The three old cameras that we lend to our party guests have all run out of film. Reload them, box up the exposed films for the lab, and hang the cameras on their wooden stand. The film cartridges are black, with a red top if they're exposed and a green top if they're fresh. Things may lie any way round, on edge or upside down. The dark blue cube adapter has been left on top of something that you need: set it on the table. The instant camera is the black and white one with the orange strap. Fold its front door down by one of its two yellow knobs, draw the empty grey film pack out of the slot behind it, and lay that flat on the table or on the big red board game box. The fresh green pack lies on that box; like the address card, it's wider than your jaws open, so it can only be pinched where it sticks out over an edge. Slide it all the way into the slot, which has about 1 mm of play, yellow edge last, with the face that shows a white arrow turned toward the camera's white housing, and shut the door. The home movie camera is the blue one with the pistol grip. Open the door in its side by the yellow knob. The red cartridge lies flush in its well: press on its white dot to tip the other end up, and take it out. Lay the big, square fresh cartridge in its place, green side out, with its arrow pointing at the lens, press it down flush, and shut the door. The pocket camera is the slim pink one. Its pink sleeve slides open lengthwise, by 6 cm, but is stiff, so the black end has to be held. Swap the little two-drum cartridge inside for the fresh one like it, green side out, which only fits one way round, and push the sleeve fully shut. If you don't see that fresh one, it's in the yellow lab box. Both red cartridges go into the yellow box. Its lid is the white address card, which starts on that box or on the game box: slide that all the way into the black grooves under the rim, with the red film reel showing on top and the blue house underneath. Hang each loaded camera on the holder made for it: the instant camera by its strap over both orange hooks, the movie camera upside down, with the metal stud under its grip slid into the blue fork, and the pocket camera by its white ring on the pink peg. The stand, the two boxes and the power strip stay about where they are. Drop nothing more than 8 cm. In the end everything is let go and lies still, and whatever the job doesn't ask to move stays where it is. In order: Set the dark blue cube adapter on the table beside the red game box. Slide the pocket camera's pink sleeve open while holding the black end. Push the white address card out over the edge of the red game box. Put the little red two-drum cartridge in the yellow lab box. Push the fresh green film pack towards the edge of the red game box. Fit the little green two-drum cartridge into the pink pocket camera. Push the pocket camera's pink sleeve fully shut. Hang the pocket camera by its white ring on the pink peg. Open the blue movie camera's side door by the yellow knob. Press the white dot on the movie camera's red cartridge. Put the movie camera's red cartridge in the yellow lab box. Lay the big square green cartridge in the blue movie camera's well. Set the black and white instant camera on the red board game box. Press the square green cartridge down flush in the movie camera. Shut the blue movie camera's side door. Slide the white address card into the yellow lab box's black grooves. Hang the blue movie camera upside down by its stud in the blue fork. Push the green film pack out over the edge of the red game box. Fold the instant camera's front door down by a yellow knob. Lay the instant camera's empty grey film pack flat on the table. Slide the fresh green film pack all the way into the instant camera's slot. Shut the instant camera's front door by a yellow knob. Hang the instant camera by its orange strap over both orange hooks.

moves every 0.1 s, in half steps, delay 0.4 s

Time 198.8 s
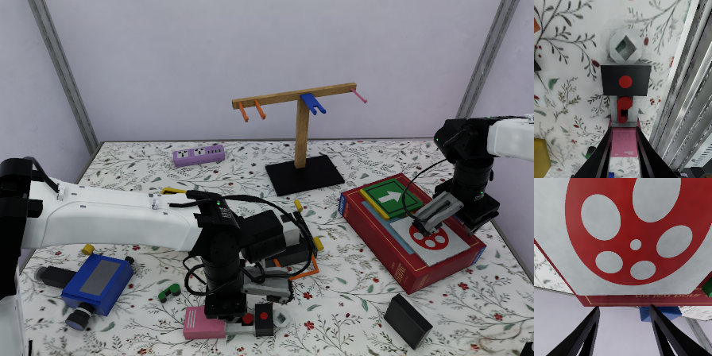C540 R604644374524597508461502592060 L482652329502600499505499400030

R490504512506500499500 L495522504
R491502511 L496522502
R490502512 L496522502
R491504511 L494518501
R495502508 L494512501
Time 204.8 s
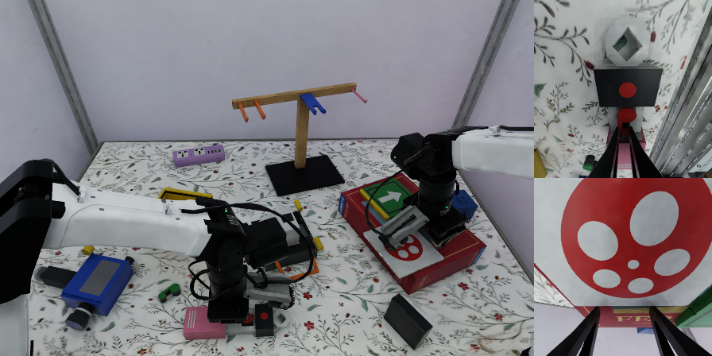C540 R586645366525597507461503592060 L482656330499600498504498400013

R506454528516500501500 L488420526498482499500
R506468525516500501500 L480426542497472498500
R505472529518502502500 L476436549495466497500
R503472533519502503500 L472448551492460497500
R502472534519502503500 L471456553491458499500
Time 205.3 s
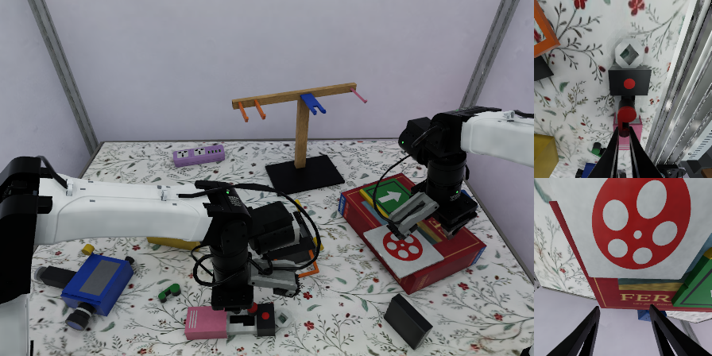C540 R588637366525597504460507592060 L484646332500600499506499400013

R500474533519502503500 L471462553491456499500
R498480529516500501500 L470472555488456500500
R499490521512500500500 L467482552487454501500
R500498514 L466484554487454501500
R502502508 L463484555488454500500
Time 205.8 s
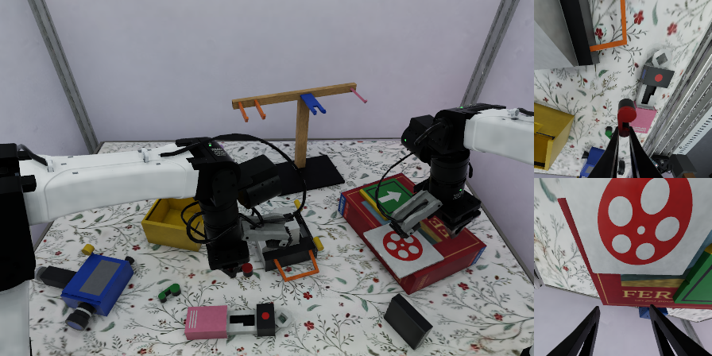C540 R589635367525597506461504592060 L481635346505600500527498404013

R502502504 L463484555488454497500
R504502500 L459484554488452497500
R503502499 L459486554488452497500
R501502498 L456488550488452497500
L455490549488454497500
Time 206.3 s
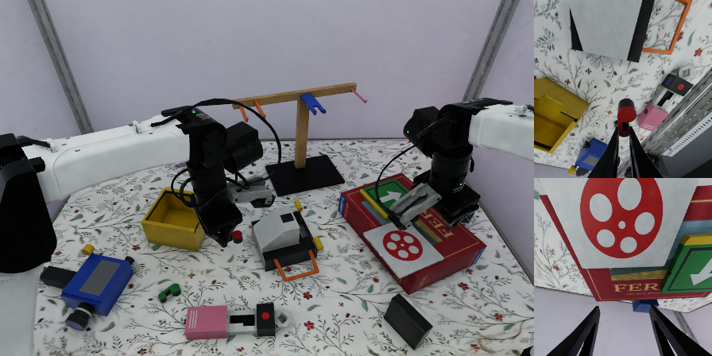C540 R588633370524597511461499592060 L475632359507600498552494415013

R501504498 L453492548488454497500
R499504497 L453494548488454497500
R499504497 L449498546489454495500
R499504497 L449498543489456495500
R499504497 L448500541489456495500
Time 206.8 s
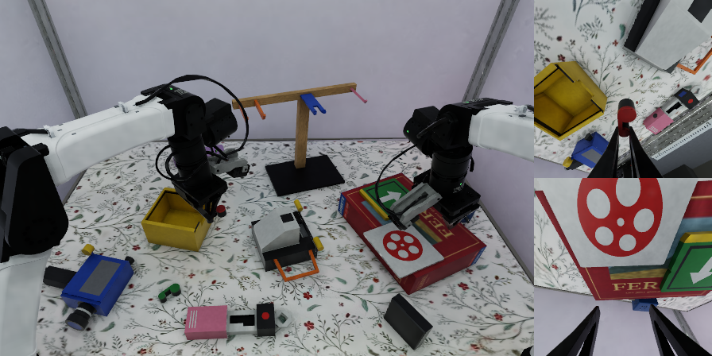C540 R588633370524596512461499592060 L467629373511599497573490432013

R499504497 L450500542490458494500
L468502525490468496500
L471508520490472496500
L476508516492474495500
L474508514492474495500
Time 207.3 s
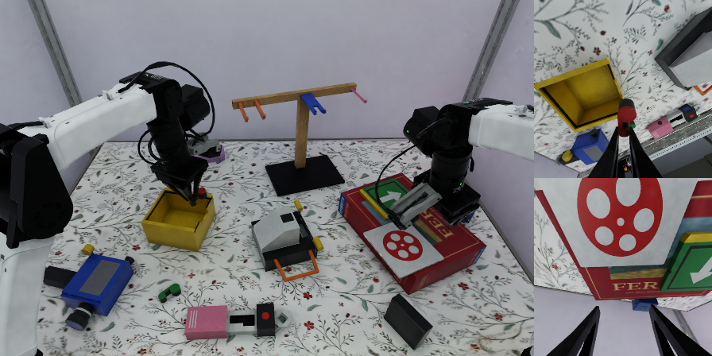C540 R588633370524596512461499592060 L457629383513599497586487451013

L478506512493478496500
L484512511495482497500
L491516506495486497500
L495520504495488497500
L492524505495488497500
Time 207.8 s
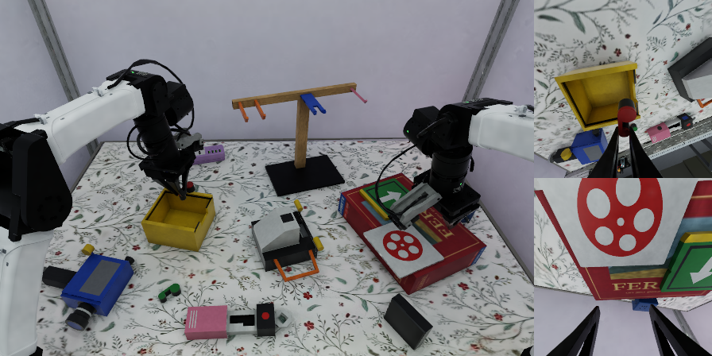C540 R588633370524596512461499592060 L450630388515599497593484466013

L490528505493488496500
L489530502493488496500
L490528505495488497500
L494524501494490498500
L500516500497492498500
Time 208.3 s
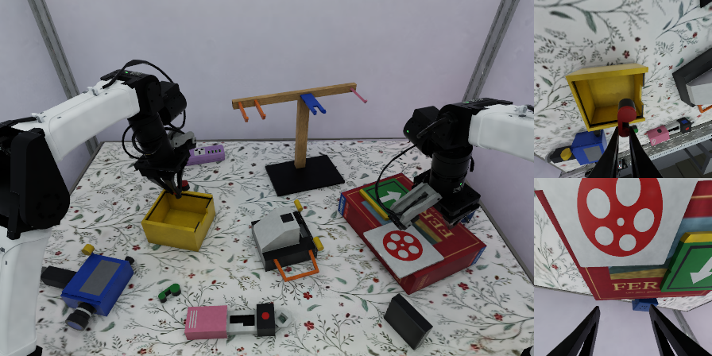C540 R588633370524596512461499592060 L448631390516599497594484471013

L501514498495494497500
L501514498495494497500
L500514496494494498500
L500514496494494498500
L500514496496496500500
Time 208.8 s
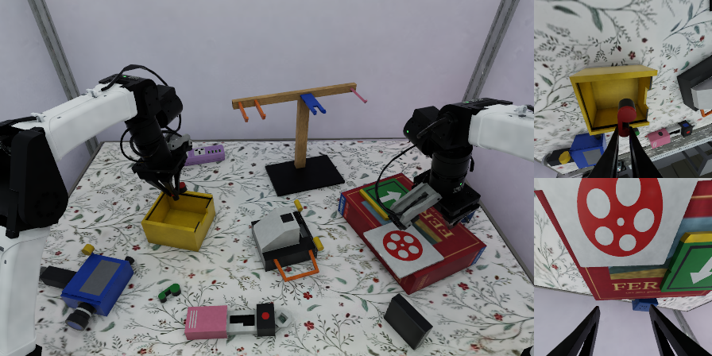C540 R588633370524596512461499592060 L446633391517599497595483475013

L500510496
L499504497
hold
hold
hold
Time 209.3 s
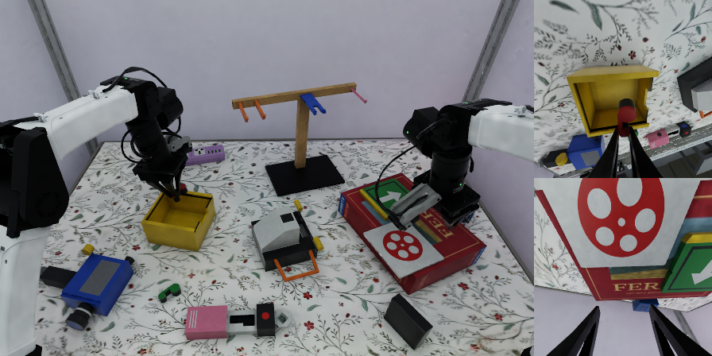C540 R588633370525596511461499592060 L446635390517598495596482477013

R499486513 L508518498498500492500
R497470527 L517538496496498483500
R498460548 L525556494494498475500
R496450566 L532554501498498470500
R502454572505498503500 L537544509504498474500
R505462570 L539536513507500478500
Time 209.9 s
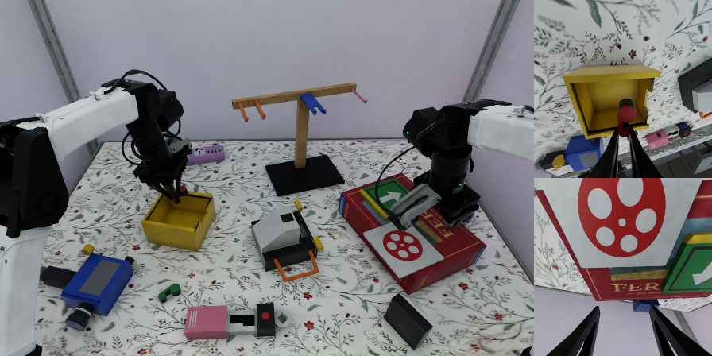C540 R588634370525596510461500592060 L446637390519598494596480478013

R508472569 L537536512508500484500
R507476571 L535536508507502488500
R508482569 L533542504507502493500
R511486569 L531544503505502496500
R510486544 L529532502
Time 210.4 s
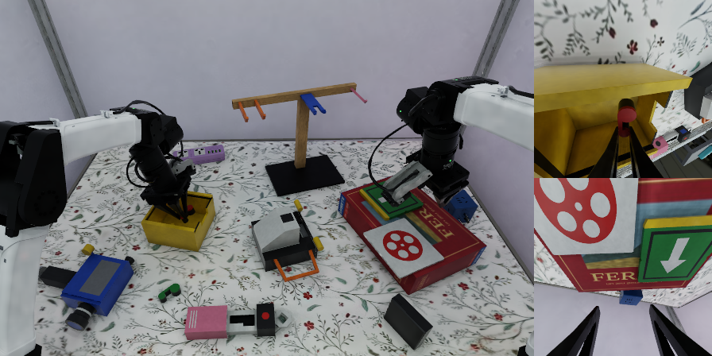C540 R587628384525596512461499592060 L450650388531595490593468482013

R511492538 L528516501
R510494533 L522504500
R508492540 L517498499
R507492530 L517498496
R509496520 L515498495
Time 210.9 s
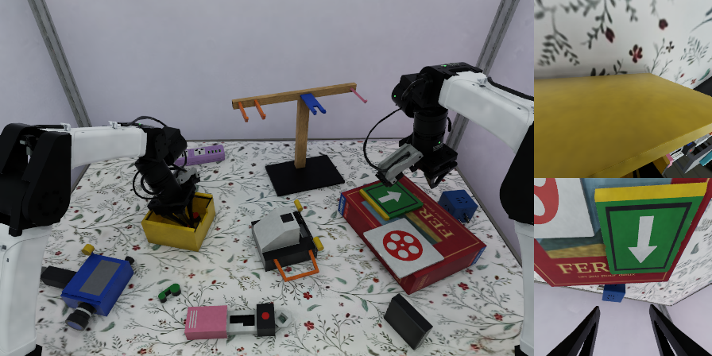C540 R588629396525596511461500592060 L452658389533594491593466482013

R508496514 L513498494
R507494519 L509498496
R508498521 L504498498
R507498523
R505498522505498503500
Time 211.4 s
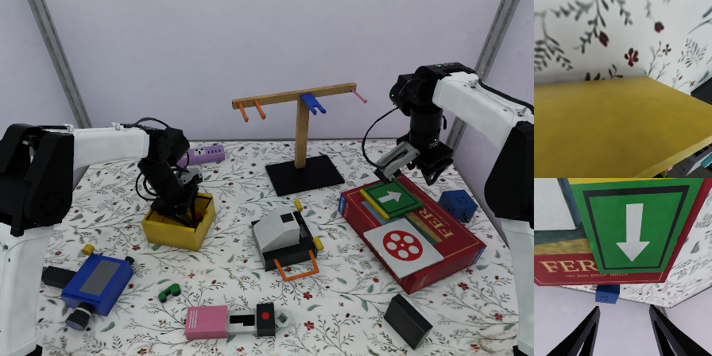C540 R589631401525596510460501592060 L454658389533594492592466481013

R504496527507498504500
R504492524507498504500
R503486521507500504500
R503482518508500505500
R502482515508500505500
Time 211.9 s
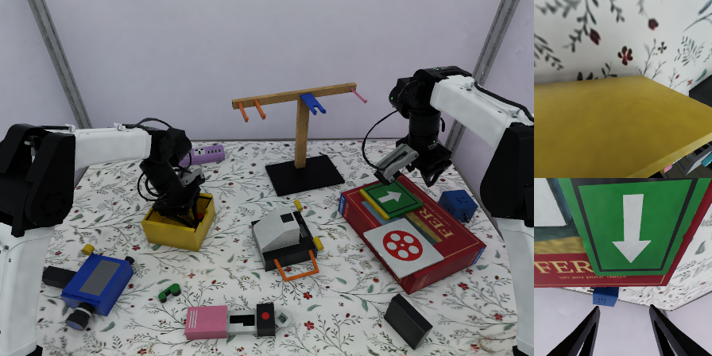C540 R590634402526596508460503592060 L454658388533594492592466481013

R501482513507500504500
R501482513507500504500
R502482511507500504500
R500490507
hold
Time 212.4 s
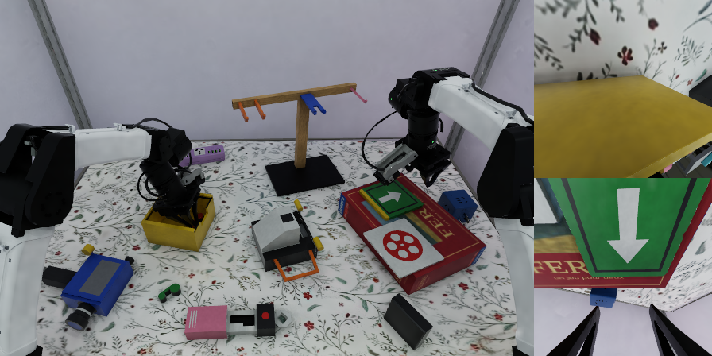C540 R590635403525596508460503592060 L454658388533594492592466481013

R497496501
R497496501
R497496501
hold
hold
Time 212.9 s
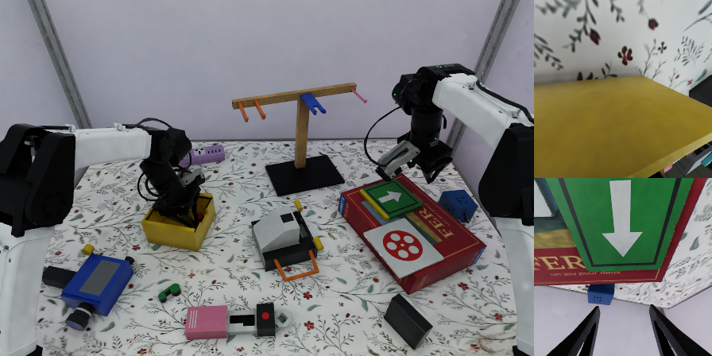C540 R591633405524596511460500592060 L454658388533594492592466481013

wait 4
R499512502 L500498500500500500514
R500528500 L500498500500500500512
R500544500501502498500 L500498500500500500509
R500552496
R498540499 L493478503
R494530501 L486456503
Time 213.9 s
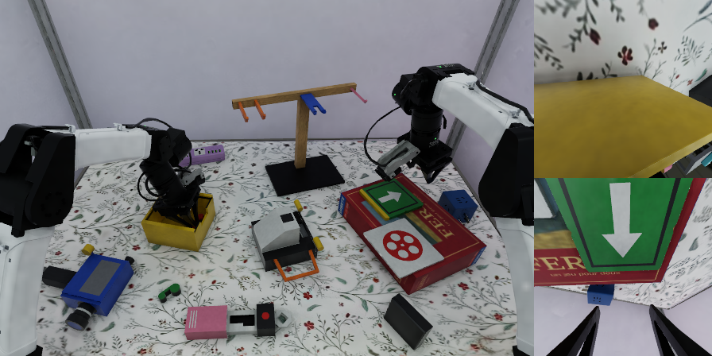C540 R591634405524597511460500592060 L454658388533594492592466481020

R493520500506502502500 L482432505
R491516499506502502500 L481406512
R494506498 L484390514507500497500
R495500497 L485382509507502497500
R496498495 L490384496
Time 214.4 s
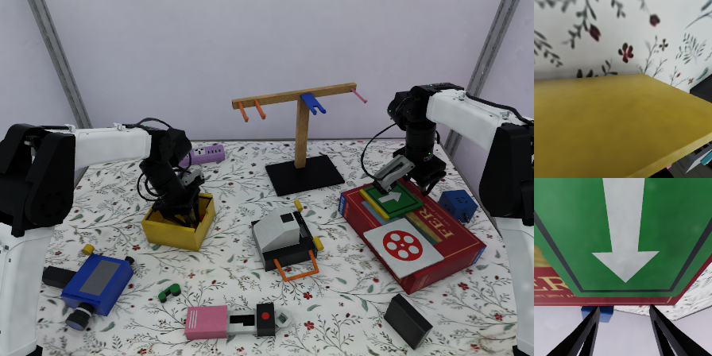C540 R591644405524597509460502592060 L454656388533594490592466481025

R498498492 L494390487503506499500
R498498489 L498412466504512505500
R498498492 L501430446504520509500
R497498493 L502448430509526513500
R497498498 L504462419511532516500
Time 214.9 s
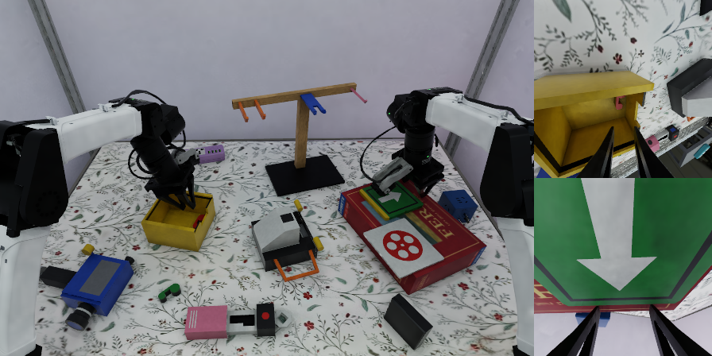C540 R591646406524597511460500592060 L453640390534594492592466481025

L498482413512534519500
L493490422512534519500
L486500429513534520506
L484504435516534520506
L482510439517534518505
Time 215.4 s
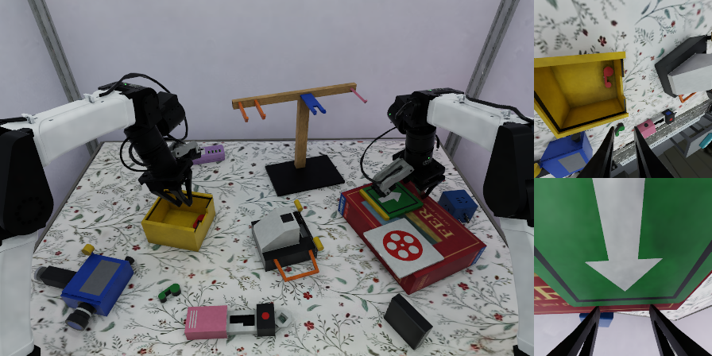C540 R590645404524597510462500592060 L454632380530595490590469471025

L483510442520534517500
L481514448521534516500
L479518451521532516500
L477522454519532515500
L476526456519532515500
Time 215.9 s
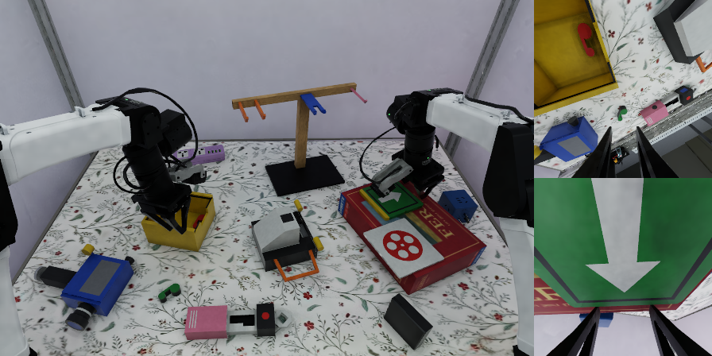C540 R590645404524597510461499592060 L453634363518598487586478453031

L476528463520530513500
L478528472519526512500
L480524483518522509500
L488514500515516507500
L491514504513512506500
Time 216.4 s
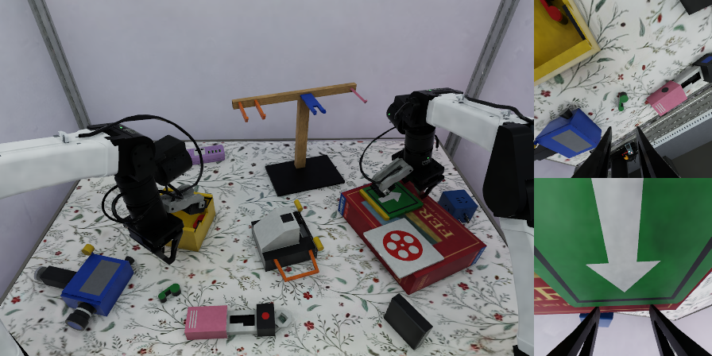C540 R590645404524597511461499592060 L448639348508599490576487436031

L494514506513512506500
L491516499510510506500
L491514499510510506500
L493512503511510505500
L493512503511510505500
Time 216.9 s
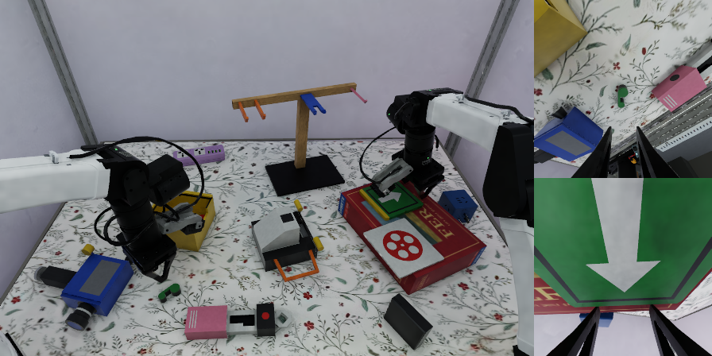C540 R590645404524597511461499592060 L446643344505600493571492430031

L492512502511510505500
L492508505511508505500
L495504508510506504500
L498500511510506504500
L498498511507506504500
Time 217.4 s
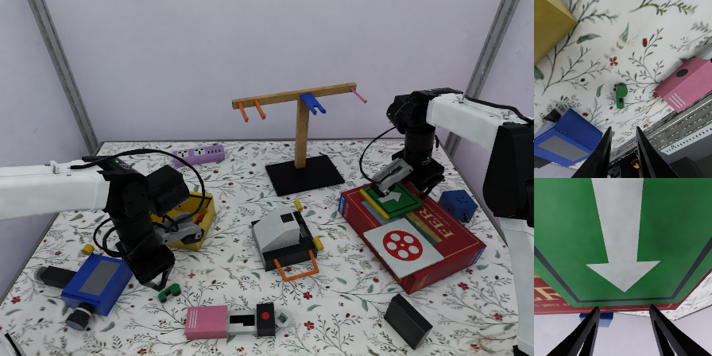C540 R590645404524597511461499592060 L445646342503600494569493428031

L496498510507506504500
L495498508507506504500
L497498508507504504500
L498498506505502503500
L500498504
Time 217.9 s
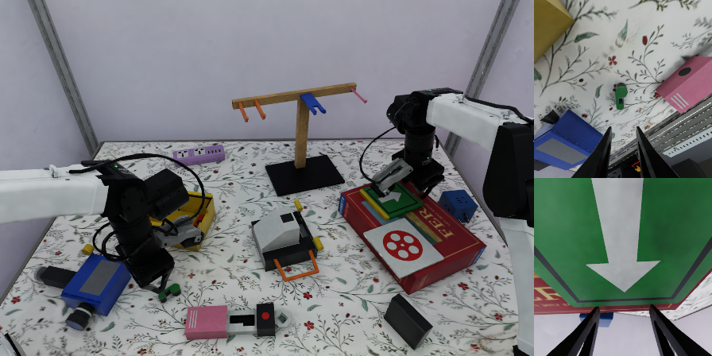C540 R590645404524597511461499592060 L445647341503600495568494427031

hold
hold
hold
hold
R494500498 L502514501
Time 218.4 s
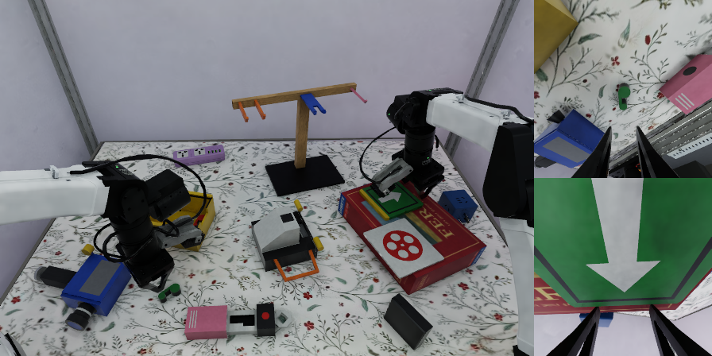C540 R590645404524597511461499592060 L444647342501600498566498425031

R487500494 L503530502500496500500
R479500492 L502546501
R476500489 L498558499497494501500
R473500490 L500566500496492502500
R476500489 L502570501496492502500
R474502488 L502554501496492502500
R474504488 L500536500497492501500
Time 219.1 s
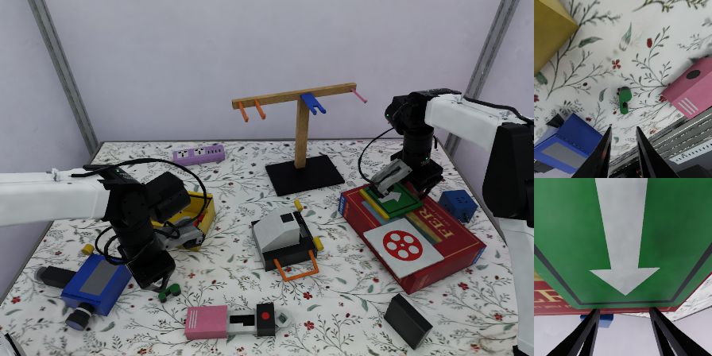C540 R589645404524597510460500592060 L445650343502600500566498425031

R473506487 L500520500497492501500
R473506487 L498518496496494502500
R474508486 L494518494495494504500
R472508485 L494518491495494504500
R470508483 L494516491495494504500
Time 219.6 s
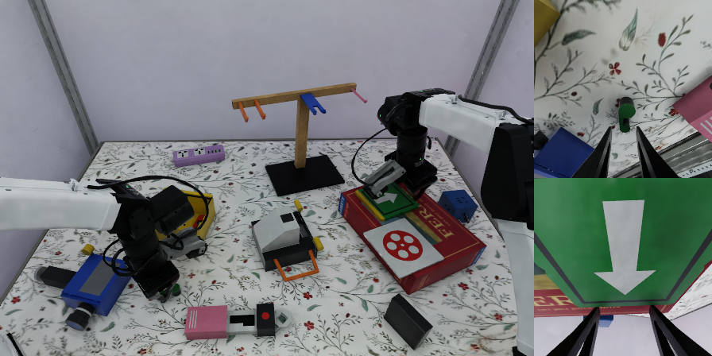C540 R585644402524596512460499592060 L445657343502600500567498426031

R470510483 L495512492495496504500
R470510483 L499504497
R473512483
R476512485494504501500
R477512483494504501500 L502496501
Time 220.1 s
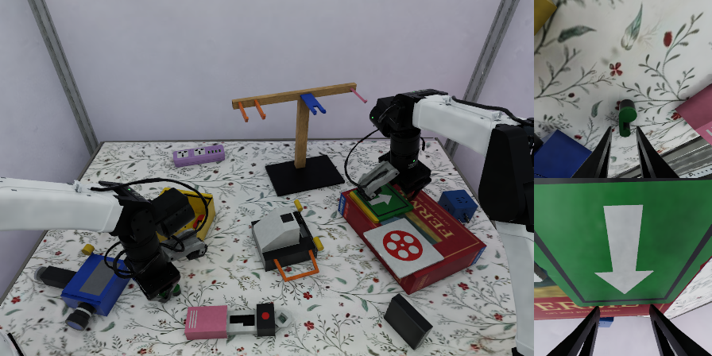C540 R581644401525596513460498592060 L445659343501600499569498427031

R476514482494504501500 L502496501
R476514482494502501500 L502496501
R477514483493502503500 L503496502
R484514485493502503500 L502496504
R488514485493504503500 L502496504
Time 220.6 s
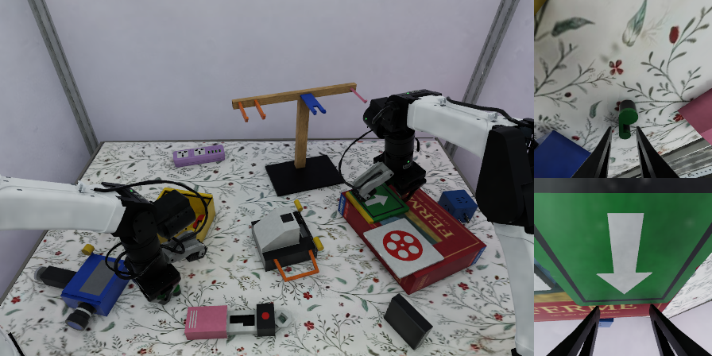C540 R578643400525596514461497592060 L444660343501600498570498428031

R490514486493504503500 L503496502
R490514486493502503500 L503496502
R490514486493502503500 L503496502
R490514486492502502500 L502496504
R490514489493502503500 L502496504
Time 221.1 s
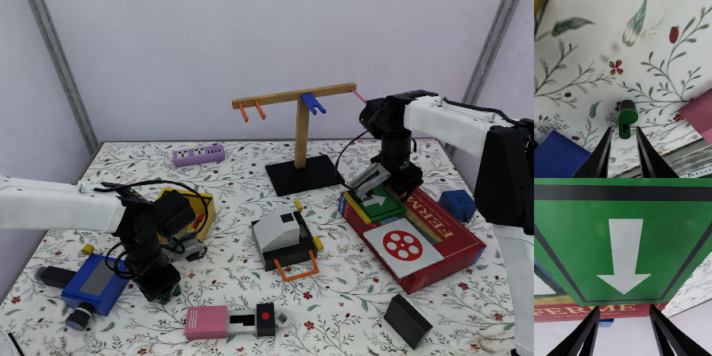C540 R576643400525596514461497592060 L444660343501600498570498428031

R494514491494502501500 L502496504
R495514492 L502498501
R497512493
R497512493
R498512496
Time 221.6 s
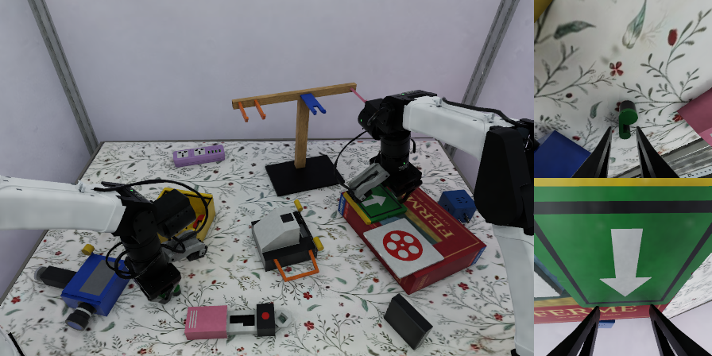C540 R575643399525596513461497592060 L445659343501600498569498428031

R498512496
R499512497
R499512497
R499512497
R499510497
R499510497
R499510497
R499510497
R499510497
R499510497
R499510497
R499510497
R499510497
R501496498
R503484499 L500498500
R504470500 L500500500500500500495
R506458502 L500500500500500500495
R510448504 L500498500501500498492
R515442507 L500500500500500500492
R519438512508498495500 L500500500500500500492
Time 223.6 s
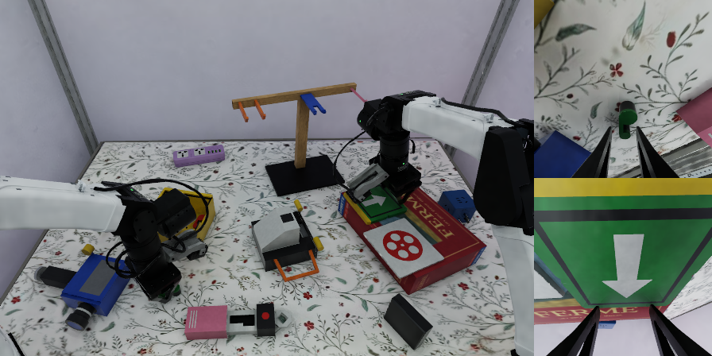C540 R575643398525596512462498592060 L445659343501600498569498428031

R522434521513498494500 L500500500501500498492
R523430527516498494500 L500498500501500498492
R524430529518498495500 L500500500500500500493
R526430530517498492500 L499500502500500500494
R525438528517498492500 L499500502500500500495
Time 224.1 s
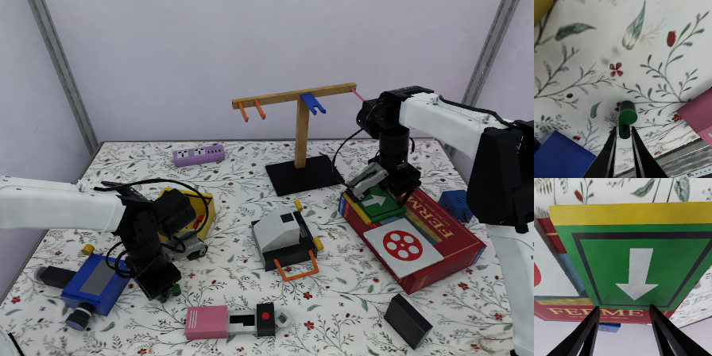C540 R573642395522598504462505592060 L445659343501600498569498428018

R525444528517498492500 L500500500500500500495
R527450524517498492500 L499500502500500500506
R525450528519498493500
R524450529520496491500
R524450529520496491500
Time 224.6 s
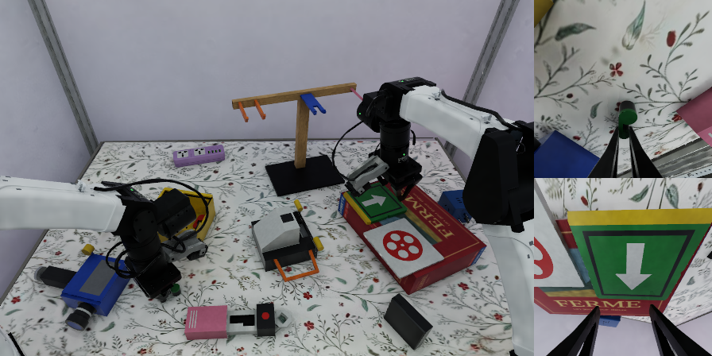C540 R573639395521598503462505592060 L445659343501600498569498428013

R522454528519498493500
R524462522516498494500
R522472514511500493500
R516478508508500495500
R508480505508500498500
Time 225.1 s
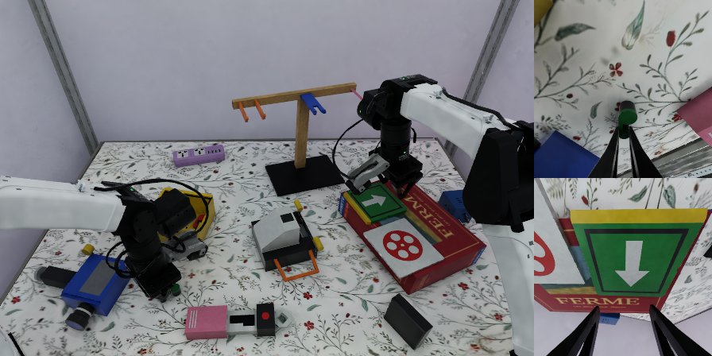C540 R573636397521598506461503592060 L445659343501600498569498428013

R501482503506500502500
R498488503
R496498502
R496508502
R496510502
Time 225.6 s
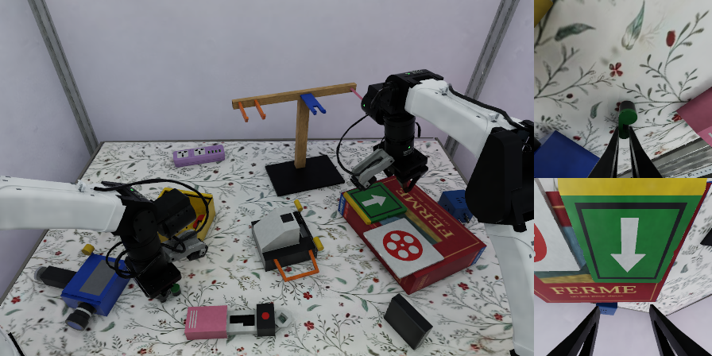C540 R576633398525596510461501592060 L445659343501600498569498428013

R496510502
R497510501
R497508501
R498508499
R498508499
R498508499
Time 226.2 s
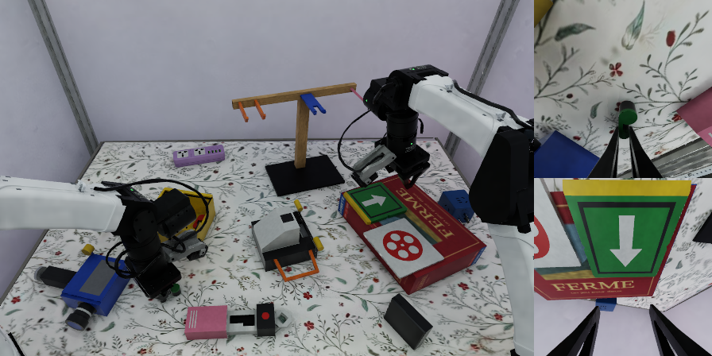C540 R576632399524596512461499592060 L445659343501600498569498428013

R498508499
R507522504 L502478501
R515538510 L502456501
R522552514 L510438499499506497500
R525562513 L517428496498510496500
R516558512 L532438487492518495500
R507554511 L544452478485526493500
R497552505 L558468468480536490500
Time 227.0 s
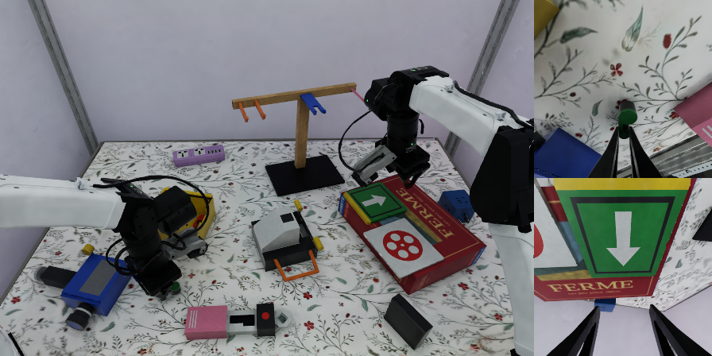C540 R577633400524596512462498592060 L445656344501600498569498428013

R493550500 L564482462476540489500
R495540497 L566492459473542490500
R495530497 L570494457473542490500
R495520497 L574494454474544488500
R495520492 L575494453475544487500
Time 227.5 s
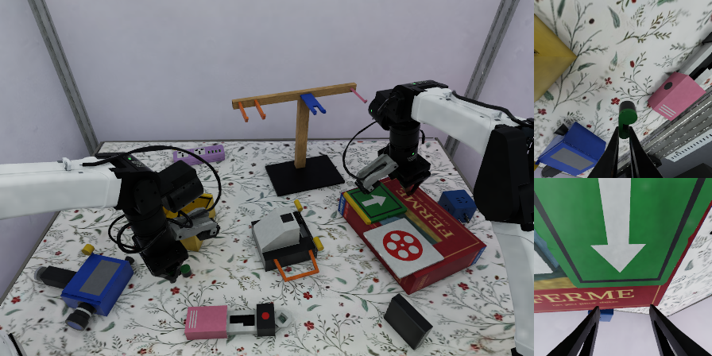C540 R580641402524596512462498593060 L453644345507600498559494420013

R496520491494498498500 L572498451475542484500
R496520491494498498500 L570500450475542484500
R496516491494498498500 L566506447475540484500
R495512492 L565508449476538485500
R496508495 L547510456479530489500
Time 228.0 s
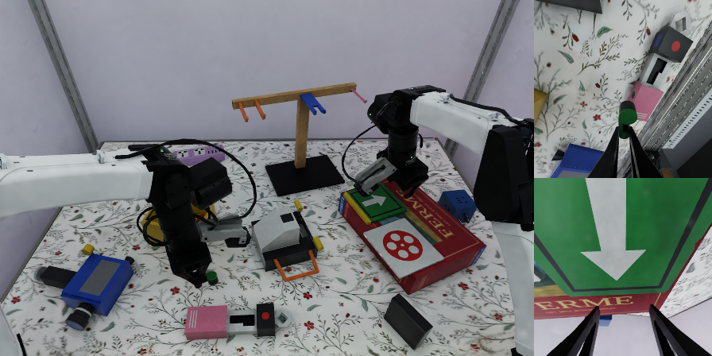C540 R580643402524596513462497593060 L467642340511598485536482408013

R498504496 L535518463482522491500
L526524469483516494500
L524530473484514495500
L523530474487512494500
L522526481490510494500
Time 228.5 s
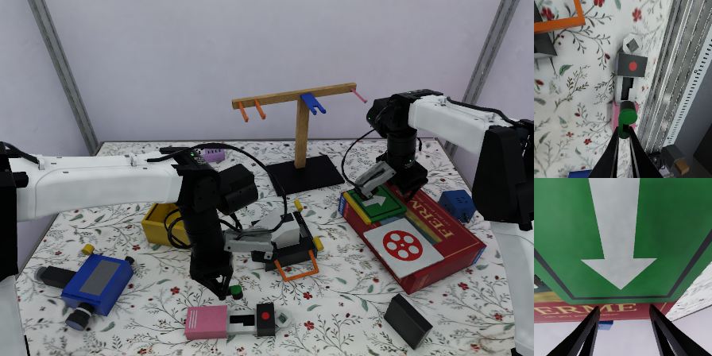C540 R580645402525596510462500593060 L479642334515595473512471405013

L519524486493506493500
L513528487492504495500
L510534485490502496500
L506540483491502499500
L503538481490502501500
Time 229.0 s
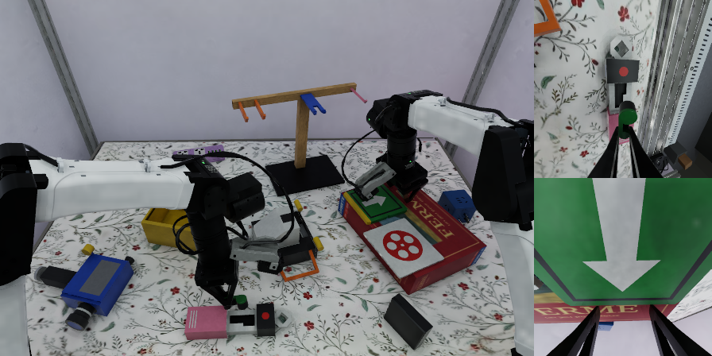C540 R580645401525596510462500592060 L481645332515594470506468405013

L502532482490502501500
L502526482490502501500
L500524481490502501500
L500524481489502502500
L498524480489502502500
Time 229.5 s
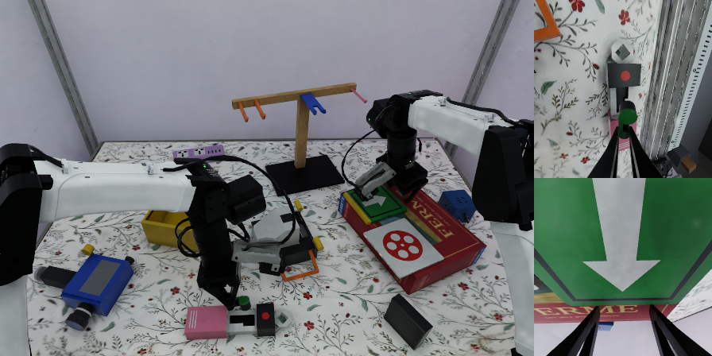C540 R580645401525596510462500592060 L482647332516594470505469405013

L499522483490502501500
L500514486493502500500
L503502492
L504498498
hold
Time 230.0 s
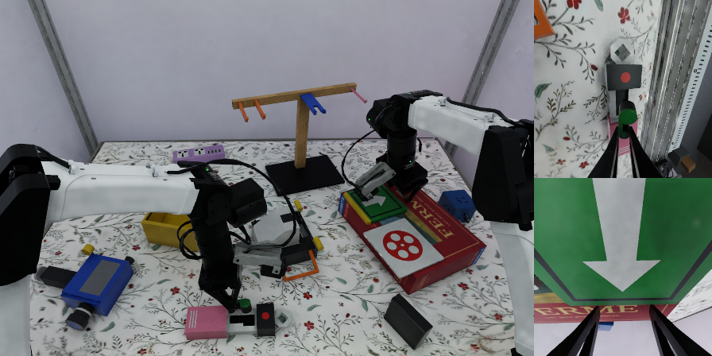C540 R580645401525596510462500592060 L482649331516593468505467406013

hold
hold
hold
hold
R492500497 L501504503
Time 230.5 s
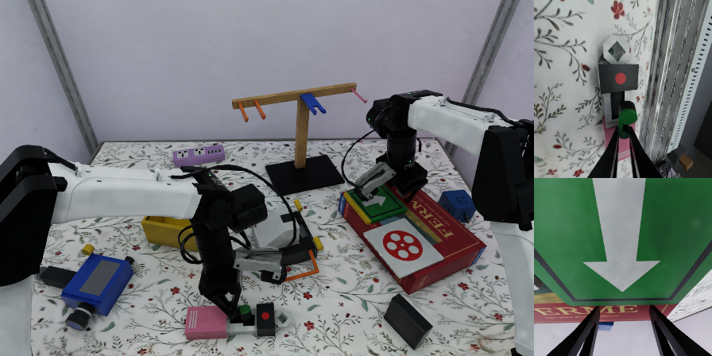C540 R580645401525596510462500592060 L482650329516592465504464407013

R484502495 L503508502
R479500492 L503514502
R478500491 L503518502
R480500490 L502518501501500498500
R481500488 L501518498
R482500487 L499518497
R482500487 L501512498
R481500485 L500508500
R482500484 L498506499
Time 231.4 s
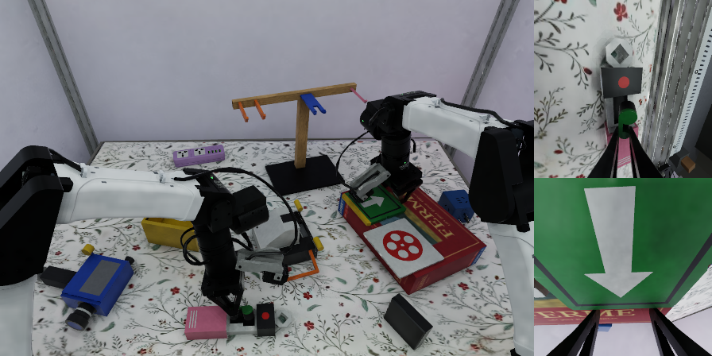C540 R577645401525596511460500592060 L483652330516592466504464407013

R485500486 L497506498
R491500487 L495506497
R495498490 L495506497
R496498491 L495504497
R496498491
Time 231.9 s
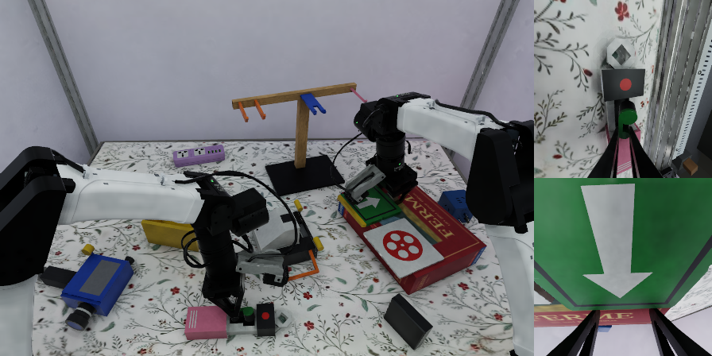C540 R574646400525596512460499592060 L483653330517592466503465406013

R496498491
R496498491
R496498491
R498498492
R498498492
